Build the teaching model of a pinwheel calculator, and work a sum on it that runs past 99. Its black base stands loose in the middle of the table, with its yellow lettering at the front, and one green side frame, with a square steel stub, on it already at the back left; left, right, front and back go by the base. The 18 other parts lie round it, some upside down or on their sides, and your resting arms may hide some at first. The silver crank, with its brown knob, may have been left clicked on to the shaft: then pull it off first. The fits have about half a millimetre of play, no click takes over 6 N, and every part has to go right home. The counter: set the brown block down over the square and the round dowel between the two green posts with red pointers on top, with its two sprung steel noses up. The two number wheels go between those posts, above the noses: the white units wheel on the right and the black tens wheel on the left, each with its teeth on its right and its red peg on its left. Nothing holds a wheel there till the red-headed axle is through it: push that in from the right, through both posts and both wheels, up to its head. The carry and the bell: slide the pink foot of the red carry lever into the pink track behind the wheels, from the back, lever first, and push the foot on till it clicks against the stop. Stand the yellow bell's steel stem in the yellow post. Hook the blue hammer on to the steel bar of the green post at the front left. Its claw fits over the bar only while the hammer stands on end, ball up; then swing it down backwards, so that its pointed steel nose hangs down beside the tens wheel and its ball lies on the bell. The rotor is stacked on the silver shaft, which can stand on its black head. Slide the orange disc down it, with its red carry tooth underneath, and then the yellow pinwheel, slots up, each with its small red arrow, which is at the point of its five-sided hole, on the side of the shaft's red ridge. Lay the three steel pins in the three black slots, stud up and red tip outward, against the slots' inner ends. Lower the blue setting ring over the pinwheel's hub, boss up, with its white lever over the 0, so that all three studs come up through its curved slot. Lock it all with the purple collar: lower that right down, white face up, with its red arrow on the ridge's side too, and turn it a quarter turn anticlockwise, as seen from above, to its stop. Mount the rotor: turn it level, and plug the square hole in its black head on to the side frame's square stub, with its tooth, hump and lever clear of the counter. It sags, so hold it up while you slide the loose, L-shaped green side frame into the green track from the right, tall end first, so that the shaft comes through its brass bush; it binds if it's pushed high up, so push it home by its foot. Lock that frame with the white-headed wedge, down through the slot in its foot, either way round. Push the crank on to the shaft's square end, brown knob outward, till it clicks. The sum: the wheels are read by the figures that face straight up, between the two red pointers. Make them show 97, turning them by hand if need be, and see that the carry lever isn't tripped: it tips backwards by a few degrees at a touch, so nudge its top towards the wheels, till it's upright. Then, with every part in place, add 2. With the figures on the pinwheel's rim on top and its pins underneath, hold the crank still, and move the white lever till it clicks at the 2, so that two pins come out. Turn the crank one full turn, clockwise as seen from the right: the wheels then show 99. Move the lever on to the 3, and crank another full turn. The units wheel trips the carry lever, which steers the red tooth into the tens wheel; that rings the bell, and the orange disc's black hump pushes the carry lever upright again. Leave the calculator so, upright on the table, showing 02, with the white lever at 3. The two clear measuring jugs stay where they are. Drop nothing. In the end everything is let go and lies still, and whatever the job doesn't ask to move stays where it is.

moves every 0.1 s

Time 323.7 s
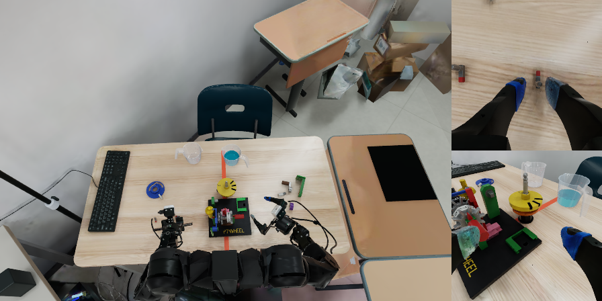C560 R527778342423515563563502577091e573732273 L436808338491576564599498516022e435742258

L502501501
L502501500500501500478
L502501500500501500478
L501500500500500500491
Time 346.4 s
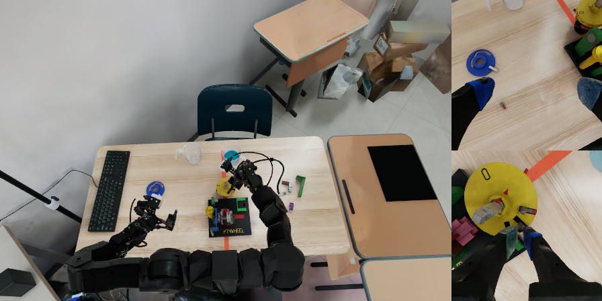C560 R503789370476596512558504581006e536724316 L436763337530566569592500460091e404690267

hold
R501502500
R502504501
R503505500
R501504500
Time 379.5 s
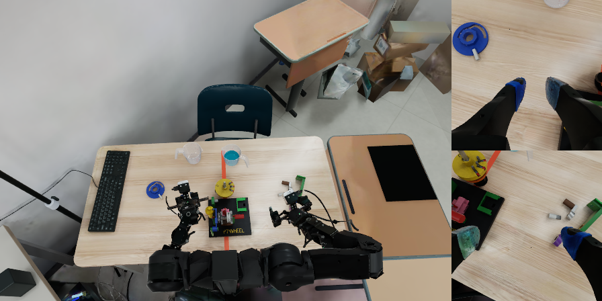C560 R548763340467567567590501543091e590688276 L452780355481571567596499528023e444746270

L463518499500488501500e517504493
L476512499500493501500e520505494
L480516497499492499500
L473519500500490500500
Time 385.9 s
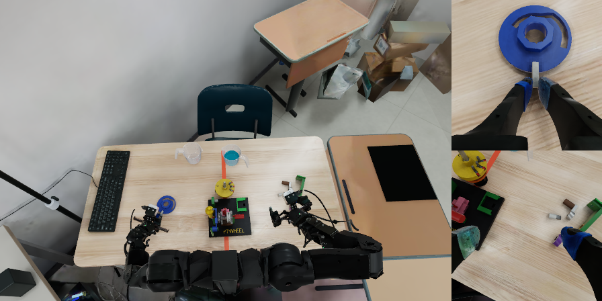C560 R548763340467567567590501543091e590688276 L421810342527570567593498464007e427738271

L501500494500513500495
L498501494500510500495e488490512
L497500495500511501495e490490516
L500503492499516502495
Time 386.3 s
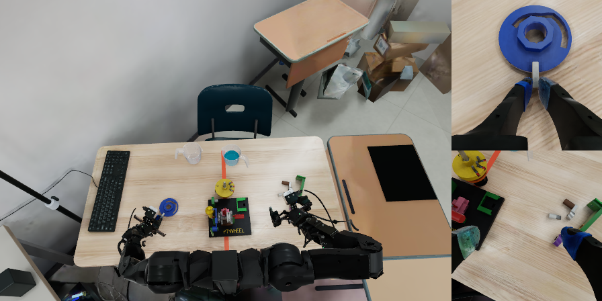C560 R548763340467567567590501543091e590688276 L422810339539569561585499447007e424736275

L499502496499510501495
L497500500
hold
hold
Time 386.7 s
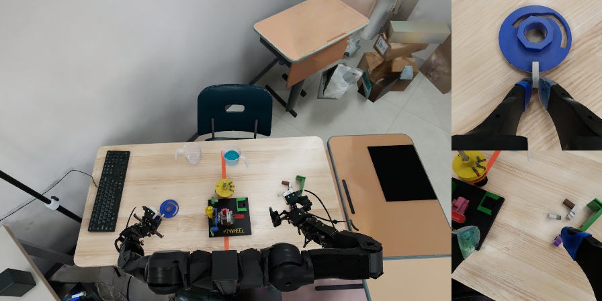C560 R548763340467567567590501543091e590688276 L421810339542570558582499443007e423735279

hold
L499500500500500500518
L499500500500500500518
L500501500500500500513
hold
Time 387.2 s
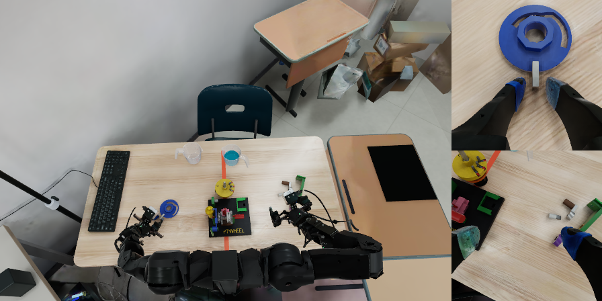C560 R548763340467567567590501543091e590688276 L421810339542570558582499443023e423735279

hold
hold
hold
hold
hold
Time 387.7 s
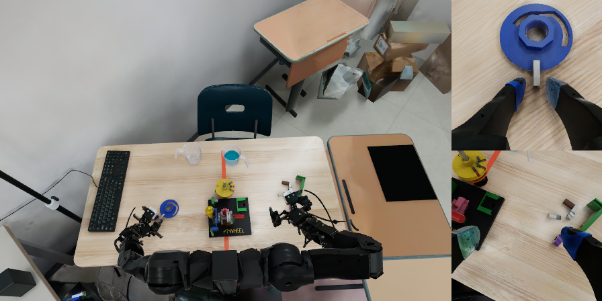C560 R548763340467567567590501543091e590688276 L421810339542570558582499443023e423735279

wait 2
L496491493
L491483486
L490481485498496501500
L494483489496492501500
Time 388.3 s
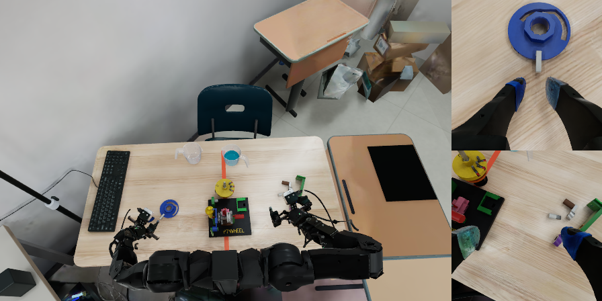C560 R548763340467567567590501543091e590688276 L417804335538571559585498447023e419731270

L505485498496489501534e489486474
L509487502494486502534e491487480
L515491504492486502520
L518491508493485501500
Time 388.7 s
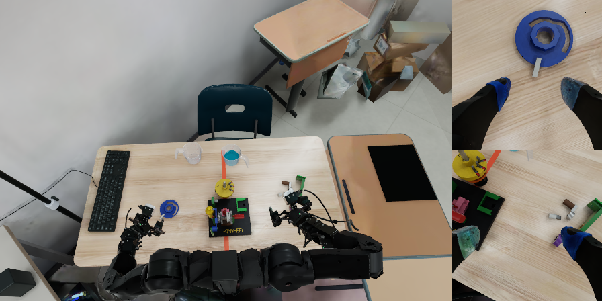C560 R548763340467567567590501543091e590688276 L419800336522578558594498467055e417729263

L519492513495485500500
L519493514495485500500
L513496510497491500500
L512496513498492499500
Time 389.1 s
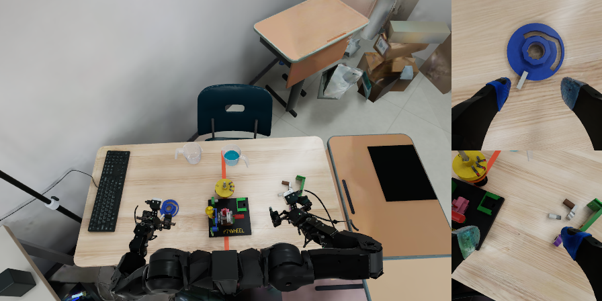C560 R548763340467567567590501543091e590688276 L425799340511582556599497485055e420732263

L508500511496489501500
L512499512497490500500
L510499507498496499500
L505501505499497500500
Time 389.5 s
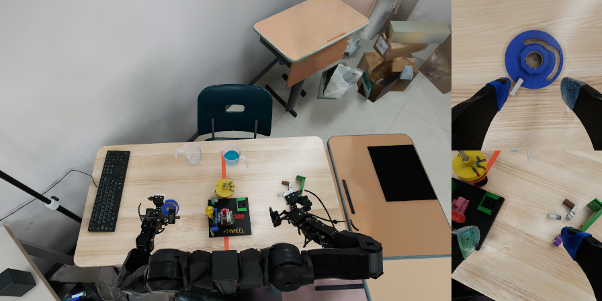C560 R548763340467567567590501543091e590688276 L427799343504584553600498496055e423735266

L502504505499496500500
L504506505498496500500
L502506504498496500500
L503505505498496500500
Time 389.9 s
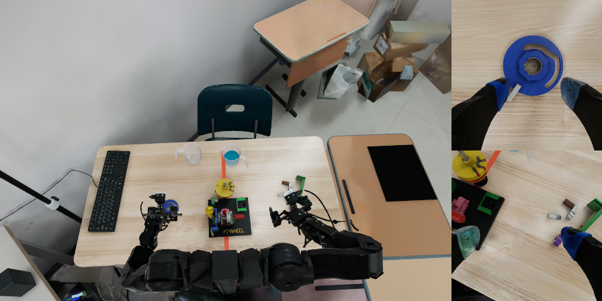C560 R548763340467567567590501543091e590688276 L428801345501585552600498502055e425737268

L501505504498497500500
L502503502
hold
hold
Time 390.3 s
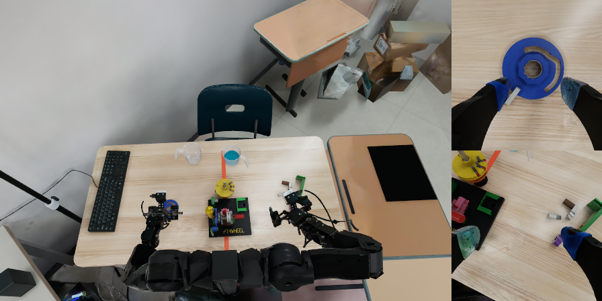C560 R548763340467567567590501543091e590688276 L429802346500586552600498503055e426738270

hold
L500505501
L500510504
L500511506
L501509506
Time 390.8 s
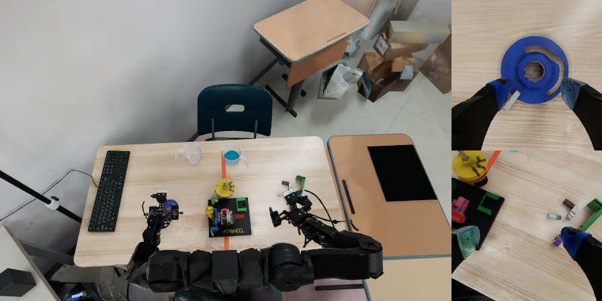C560 R548763340467567567590501543091e590688276 L428806347499586550600498504055e427739272

L500507505
L500504503
L500503503
L501504504
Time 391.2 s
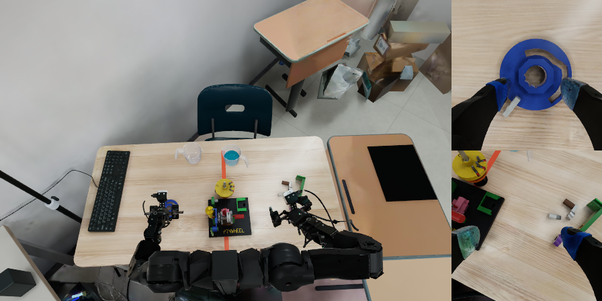C560 R548763340467567567590501543091e590688276 L428808349499586550600498504055e429739274

L501506504
L501506504
L500503503
hold
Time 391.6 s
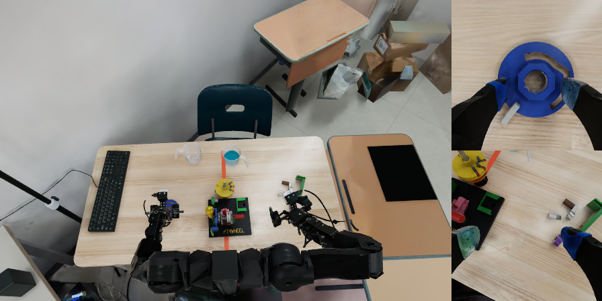C560 R548763340467567567590501543091e590688276 L428809350499586551600498505055e430740275

L501500500500500500471
L501500500500500500471
L501500500500500500482
L501500500500500500488
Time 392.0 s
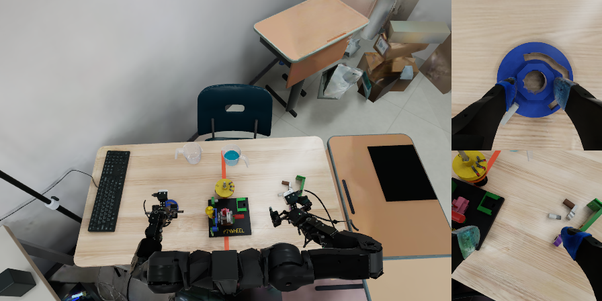C560 R548763340467567567590501543091e590690275 L428809350499586551600499504040e429740275

L501500500500500500488
L501500500500500500488
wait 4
R485502503502494502500 L501490500
R470503505504489503500 L502480500500502500490
R472502505504491504500 L500478502
R472500508504493504500 L502479504501505501490
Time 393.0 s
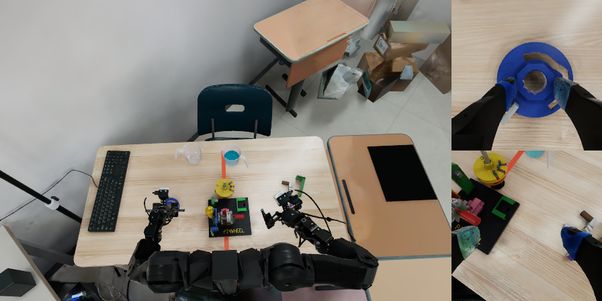C560 R538764340457564564584502554091e589702270 L430803350501586550600499501040e428739274

R468503508503492503500 L511480505500510500490
R464504506503491504500 L515478507501512500490
R465503507503491503500 L518478508501513501490
R464503507503491502500 L520477509501514501490
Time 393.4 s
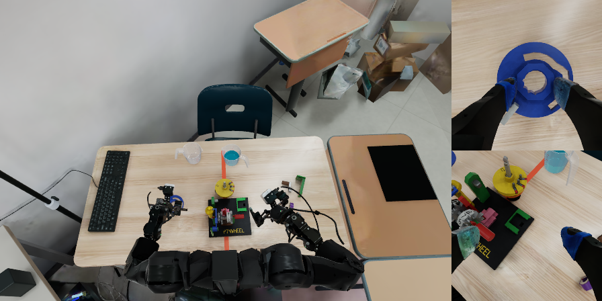C560 R525766343447559560576502565091e584716271 L437797352509587549599498484040e426737275

R464503506503492503500 L521477510501513500490
R466503506503490503500 L523477511501513500490
R467503505503489503500 L527476511502514500490
R471503506504490503500 L526478511502513500490
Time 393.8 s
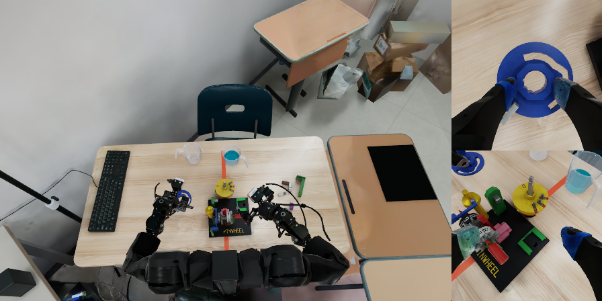C560 R511767345436554555566502575091e578726275 L447789355518587546594499466040e425736279

R484503503502494502500 L527479511501512500490
R496501502 L530479512501513500490
L531479512501513499490
L530481512501513500490
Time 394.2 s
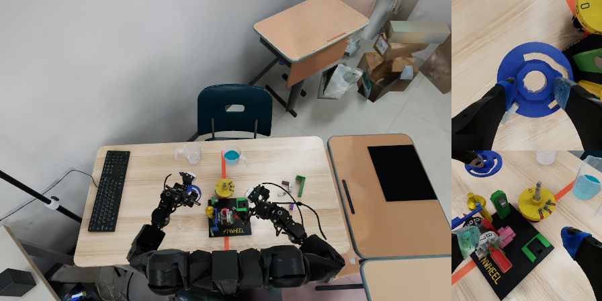C560 R509767345434553553564502577091e576728276 L459782358526587542586498450040e428736285

L531482512501513500490
L530483512501513500490
L529485511501513500490
L530486512501513500490
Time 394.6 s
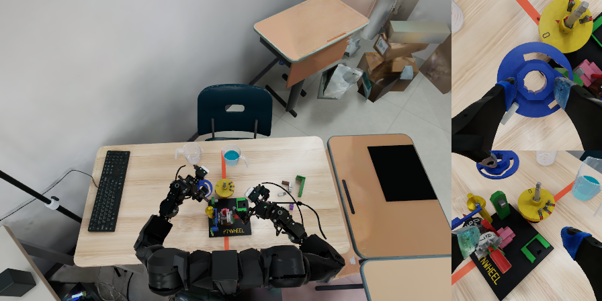C560 R509767345434553553564502577091e576728276 L472776362534587537575499434040e433735294

L527487510500512500490
L527489510500513500490
L529490511500515500490
L523493509500511500490
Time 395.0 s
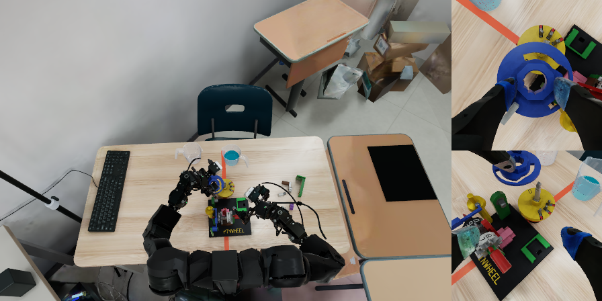C560 R509767345434553553563502577091e576728276 L485772365541586529560498420040e439733302

L521495509500512500490
L524498509500516500490
L523502509500516500490
L520507508500514499490
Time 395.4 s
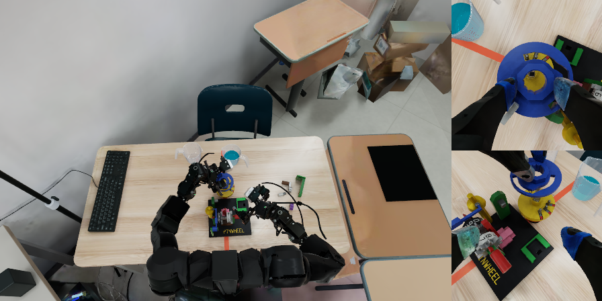C560 R509767345434553553563502577091e576728276 L495772368547586519541498409040e446729309

L506517505500507500490e505488511
L499521502e498492506
L494521500
L491516499498498503490
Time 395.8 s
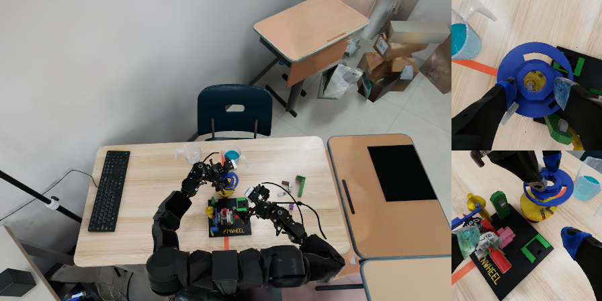C560 R509767345434553553563502577091e576728276 L499775370553583519536499407040e447726312

L489521495497498505490
L488525494496499506490
L486528492496499507490e497497502
L482531490495499508490e495496502
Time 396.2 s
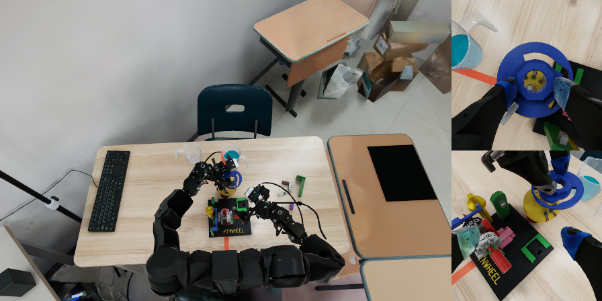C560 R509767345434553553563502577091e576728276 L503774372557580521536498407040e448725313

L476534489495499511490
L472537489494498512490
L473540486494499512490
L472540485494499513490
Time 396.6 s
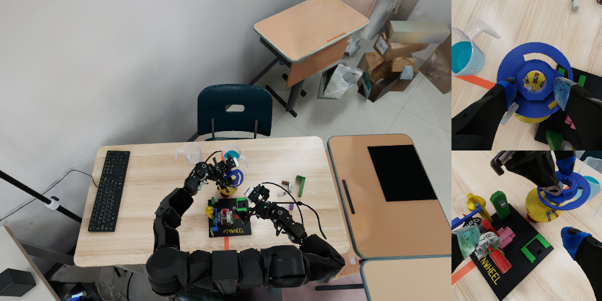C560 R509767345434553553563502577091e576728276 L503777373557579522536500407040e449724314

L469540483493499515490
L481525488494498507490
L497500501
L499498501
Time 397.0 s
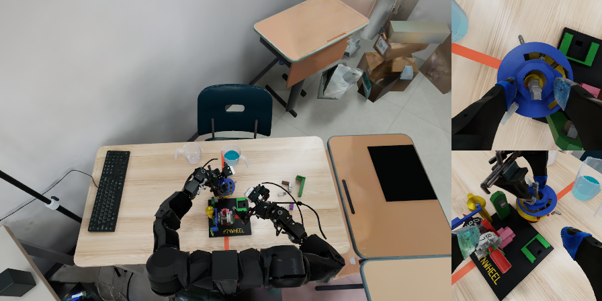C560 R509767345434553553563502577091e576728276 L496787368547587517537498407040e448726312

L499499501e498496502
hold
L498499501
hold
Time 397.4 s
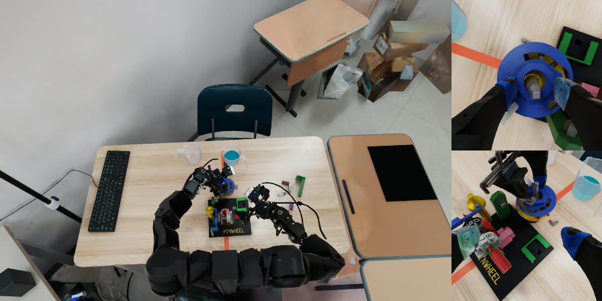C560 R509767345434553553563502577091e576728276 L495787368546587517537498407040e448725313

hold
hold
hold
hold
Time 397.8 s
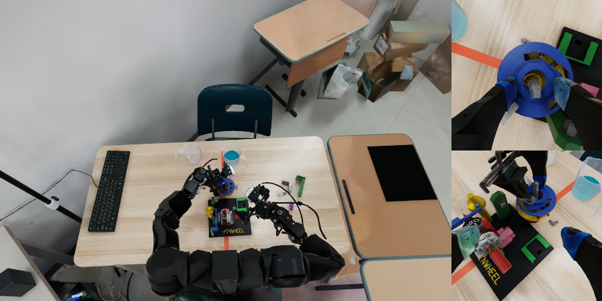C560 R509767345434553553563502577091e576728276 L495787368547587517538498407040e448725313

hold
L499499500501502500490
L498499500501503499490
L496499500501503499490
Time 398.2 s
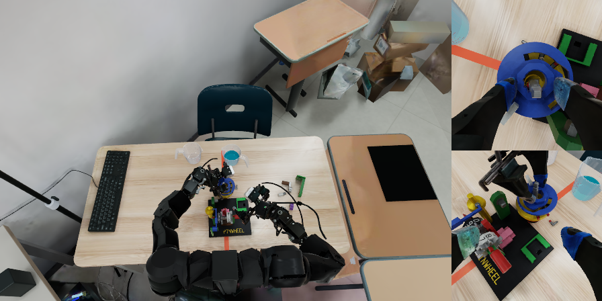C560 R509767345434553553563502577091e576728276 L495786368549586517536498407040e447725313

L495499500501503500490
L496500500
L498501500
hold
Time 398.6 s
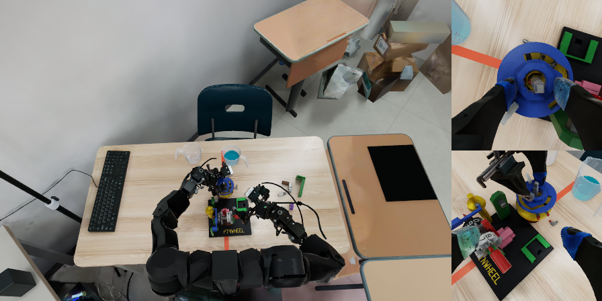C560 R509767345434553553563502577091e576728276 L494785368549586517535499406040e446724313

hold
hold
hold
hold
L499490499
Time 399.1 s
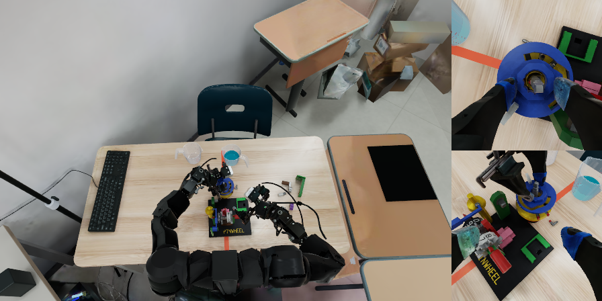C560 R509767345434553553563502577091e576728276 L494785368548586516534499406040e446724313

L499479498
L500472500
L502471502
L501472502
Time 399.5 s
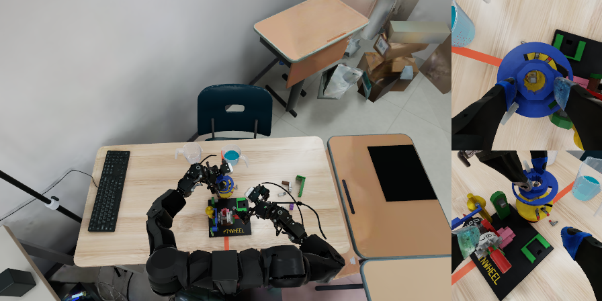C560 R509767345434553553563502577091e576728276 L494776367548586515533498406040e442722313

L500471502
L500481502
L500492502e496493503
Le498495502
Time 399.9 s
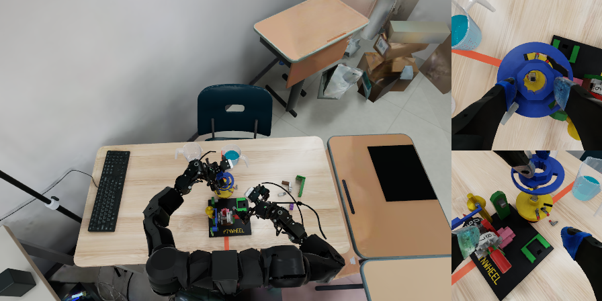C560 R509767345434553553563502577091e576728276 L494770368549586516533499406040e440720313

L498501500
hold
hold
L488500497
L475500495
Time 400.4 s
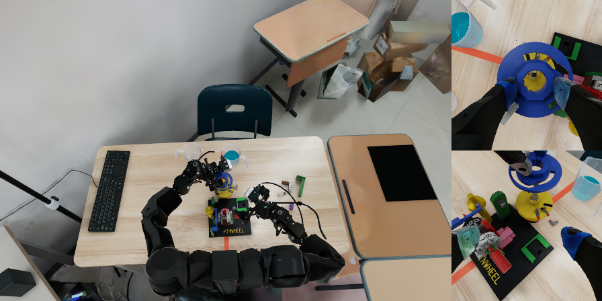C560 R509767345434553553563502577091e576728276 L491770367548586517533500406040e437719313

L467501494
L469500492
L470505490499497499490
L468510490499494499490
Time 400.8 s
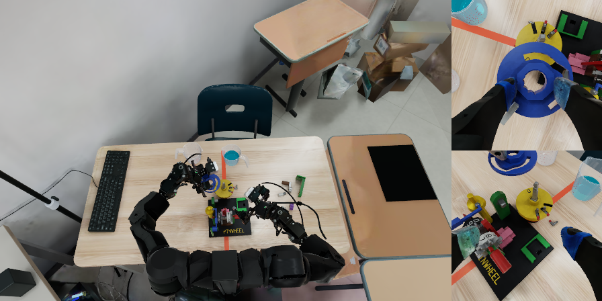C560 R509767345434553553563502577091e576728276 L478771365548586518536499407040e429719307

L469514489499494499490
L471516488499493499490
L472519487499492500490e483499482
L471522486499492500490e484499482
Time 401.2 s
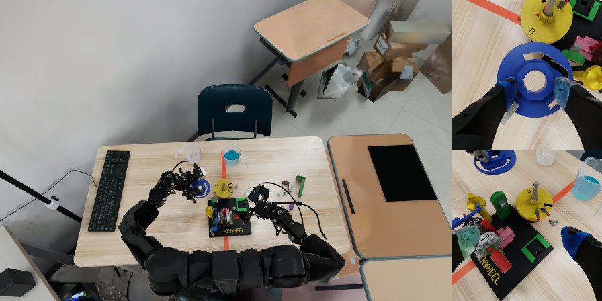C560 R509767345434553553563502577091e576728276 L466777361547585523546498411040e422720301

L480516489499495501490
L483520489499494501490
L483524488500493500490
L479530485499492500490
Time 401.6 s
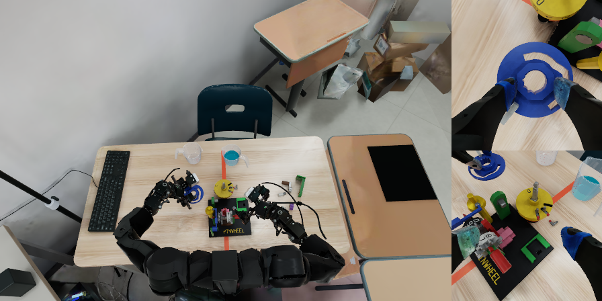C560 R509767345434553553563502577091e576728276 L460783358545585527552499415040e419720296

L482522489498495500490
L486524490498494500490
L485527492499493500490
L485530490498493501490
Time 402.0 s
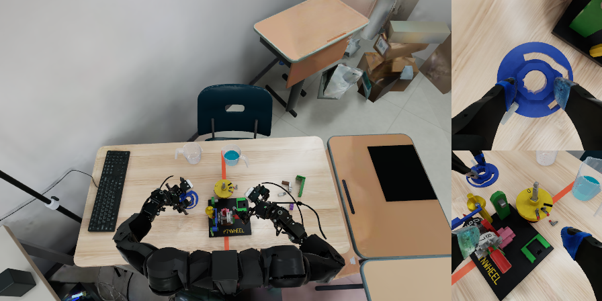C560 R509767345434553553563502577091e576728276 L453794354543585531561498420040e418723293

L487526491499494501490
L495515495499497500490
L497514496
L498514498500499500490
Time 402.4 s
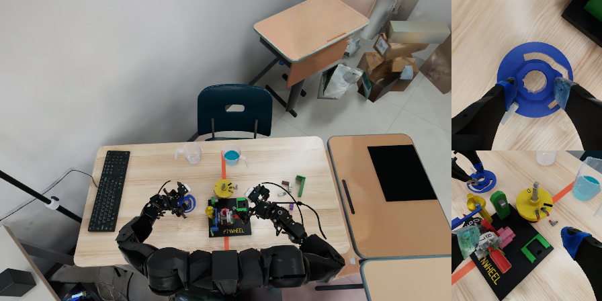C560 R509767345434553553563502577091e576728276 L450799353541586532564498423040e419725292

L498514498500498500490
L498513496
L498511497
L498510498
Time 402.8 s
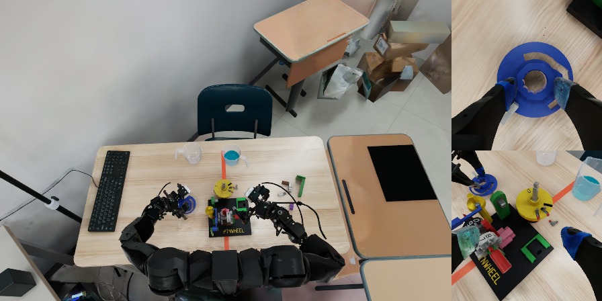C560 R509767345434553553563502577091e576728276 L450804353540585533565499424040e421727292

L498510498499499500490
L499510497
L499508497
L500505497
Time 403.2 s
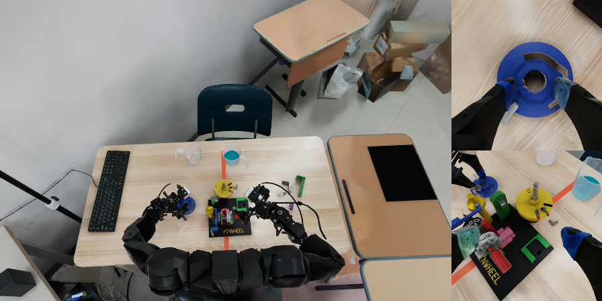C560 R509767345434553553563502577091e576728276 L449806353540585534566499425040e423728293

L500503498
L500502498
L500502498
L500502498
L500502498
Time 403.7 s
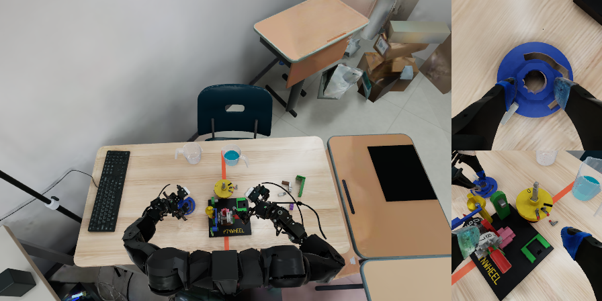C560 R509767345434553553563502577091e576728276 L449807352540585533566498425040e423728293

hold
hold
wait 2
L501502500500499500490
L501505499
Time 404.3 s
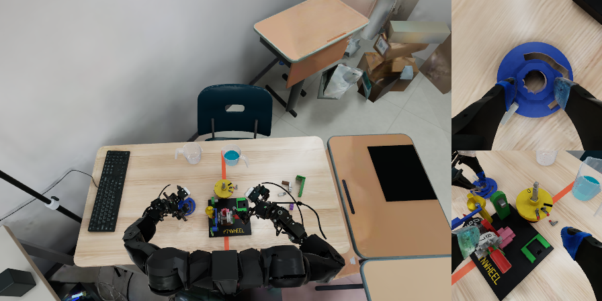C560 R509767345434553553563502577091e576728276 L449807352540586533566498425040e423728293

L501506499
L500506500
L499504500
hold
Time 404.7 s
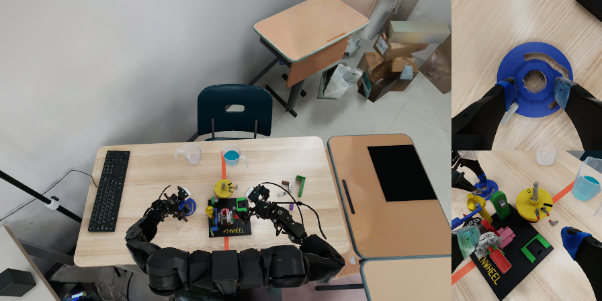C560 R509767345434553553563502577091e576728276 L450809352540585533566498425040e425729293

hold
hold
hold
L500500500500500500518
L501499501500499500518
